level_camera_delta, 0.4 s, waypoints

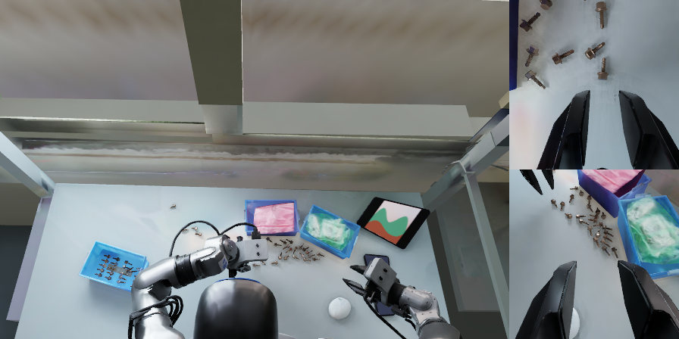R 241 900 184, -69 54 48, 58 2 81, 32. L 0 998 233, 40 92 1, 8 -2 -100, 23. Camera 1031, 2 89 45, 100 -2 0

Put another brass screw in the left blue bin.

R500500500500500500501 L515510500500501500501
